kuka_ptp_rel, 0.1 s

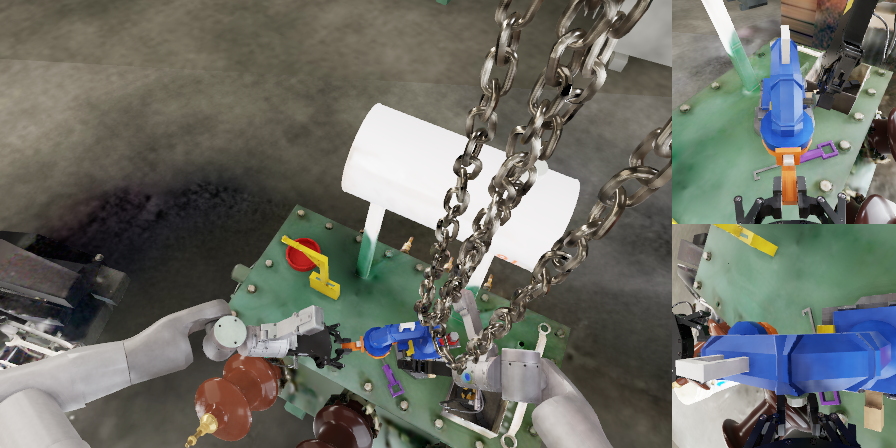R joints 81 37 -100 -82 125 48 0, 445 -23 124, -1 66 -75, 42 -68 -60, 20. L joints -41 68 68 -109 -57 10 -17, 424 111 124, 46 -75 -47, -85 -53 2, 14. Camera 149 0 1107, 47 22 -86, 43 -90 0

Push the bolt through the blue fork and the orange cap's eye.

R: PTP_REL {A1 -0.01, A2 -0.53, A3 0.06, A4 0.74, A5 -0.09, A6 0.19, A7 0.23}
R: GRIP(0.0)
L: GRIP(0.0)
